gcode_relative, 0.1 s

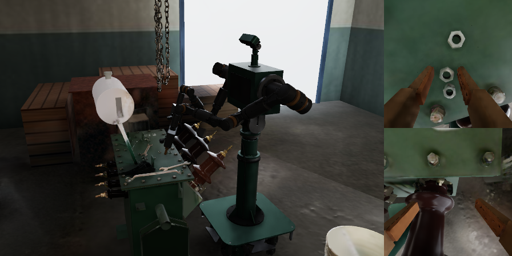R 359 -436 43, 28 -1 -96, -4 -100 0, 72. L 501 -109 16, 26 -12 -96, -40 -91 1, 28. Camera 986 1678 838, -32 -88 -34, -94 34 0

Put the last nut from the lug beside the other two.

T2 G91 G1 X0.0 Y0.0 Z0.0 A0.0 B0.0 C0.0 S28.0
